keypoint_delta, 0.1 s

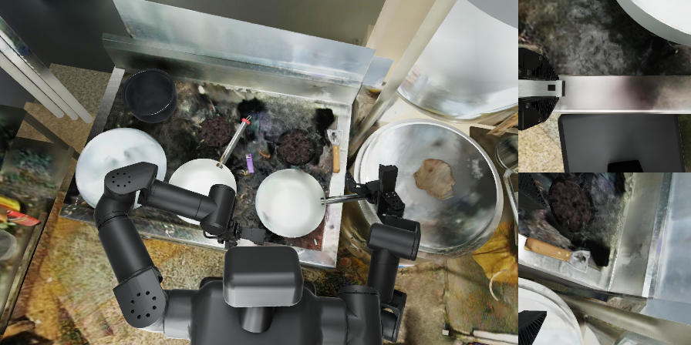R 356 1150 418, -17 56 81, 98 1 20, 108. L -83 1310 195, 9 100 -2, -18 0 -98, 20. Camera 1327, 0 95 33, 100 0 0

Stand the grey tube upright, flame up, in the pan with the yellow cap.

L503492500503501511498501488
